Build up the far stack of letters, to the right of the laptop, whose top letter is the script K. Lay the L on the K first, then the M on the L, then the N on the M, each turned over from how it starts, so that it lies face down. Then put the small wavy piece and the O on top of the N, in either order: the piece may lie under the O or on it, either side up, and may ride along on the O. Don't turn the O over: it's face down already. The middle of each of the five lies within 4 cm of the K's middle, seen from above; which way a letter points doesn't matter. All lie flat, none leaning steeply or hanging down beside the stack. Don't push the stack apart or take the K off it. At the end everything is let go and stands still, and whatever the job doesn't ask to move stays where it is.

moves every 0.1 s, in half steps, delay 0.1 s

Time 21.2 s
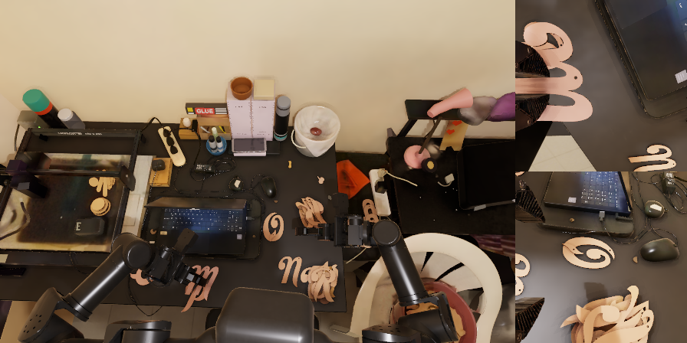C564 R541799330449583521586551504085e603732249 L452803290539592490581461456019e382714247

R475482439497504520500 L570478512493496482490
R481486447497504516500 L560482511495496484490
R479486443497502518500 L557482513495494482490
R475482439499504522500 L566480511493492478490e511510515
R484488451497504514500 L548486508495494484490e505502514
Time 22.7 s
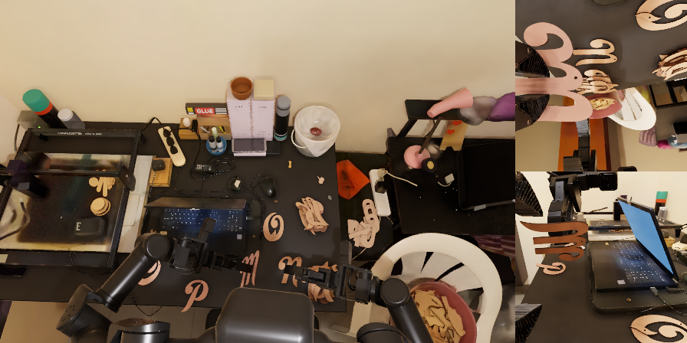C564 R521786294412541525541591493096e604731212 L494789297586550487547414480019e394728252

R471498488497506526506 L530494502489492475490
R470498492497506526500 L528494499489492475490
R470500496495504526500 L526494501491492474490
R472502499495504526500 L524496501491492474490
R476502503497504526500 L522498499489492475490
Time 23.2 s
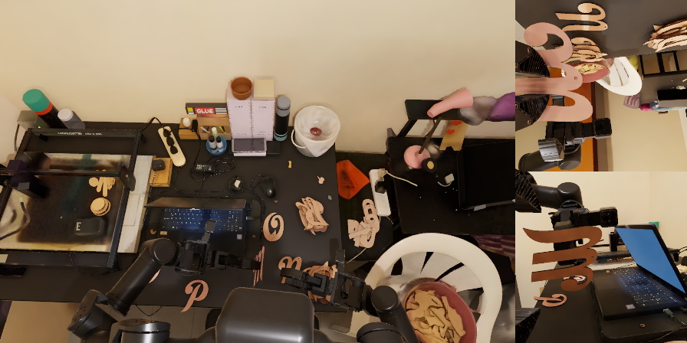C564 R514785292406520528518598489102e599735210 L501786299596527490526404489019e399733251

R480502503497504524500 L520498499489494477490
R488502505497504514500 L512500497493496486490
R488502505500502508500 L510500499495496486490
R486500505499502510500 L512496501495494482490
R488500503500502508500 L512500499493496486490
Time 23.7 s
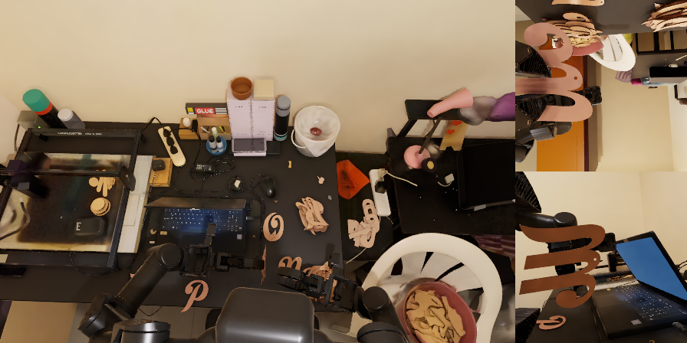C564 R510784293405506530503599487102e595738212 L505785300599509494509400496019e403736251

R488502503 L512500499495496488490
R486502505 L512498501497498490490
R490502503 L508498498498498494490
R496502500
hold
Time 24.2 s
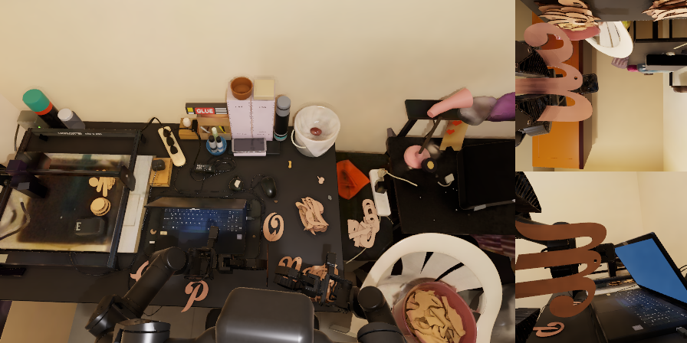C564 R508785294405504531500599487102e593739213 L507785300600500496500400500019e406738250

hold
hold
R492502502
R486502503
R488500503
R490500503498498502500
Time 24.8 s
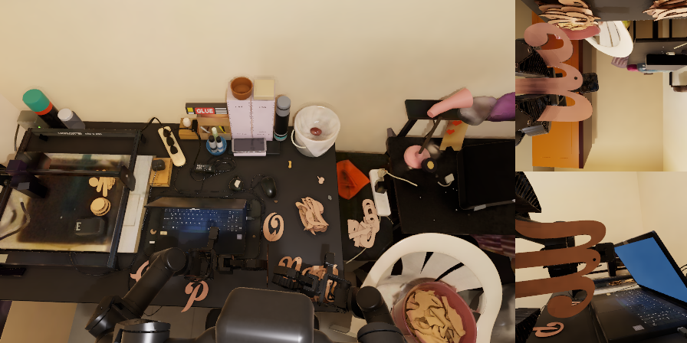C564 R506785294405504531500599487102e592740213 L507785299600500496500400500019e406738250

R488502505
R488500503
R488498501
R488500503
R490498503
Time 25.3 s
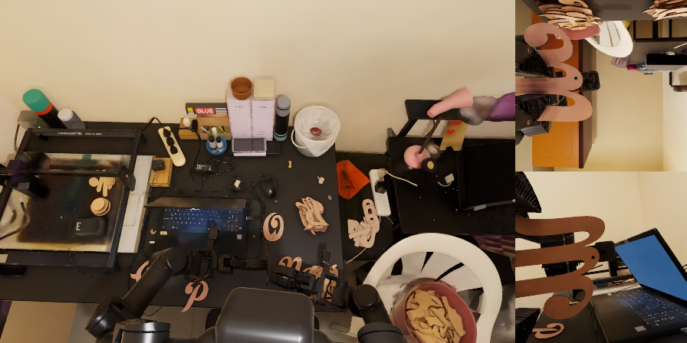C564 R504785295405504530500599486102e591741215 L507785299600500497500400500019e406738250

R494498504
R496500502500500498477
R496500502500500500477
R498496500502500500481
R498502500500500500491
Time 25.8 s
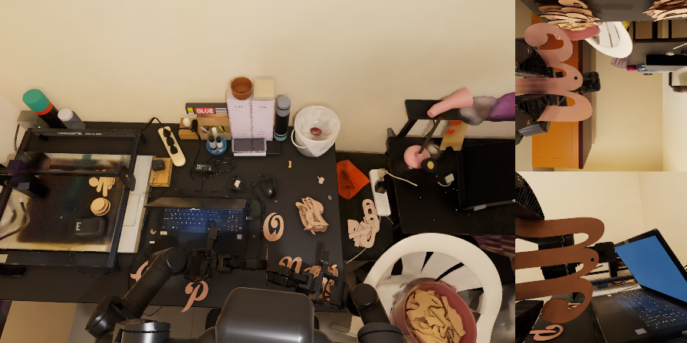C564 R503785296405504530500599487089e590741215 L507785300600500497500400500019e406738250

R500500500500500500491
R500502498500500500491
L502500500500502500514
L502500500500502500509
L502500500500500500507
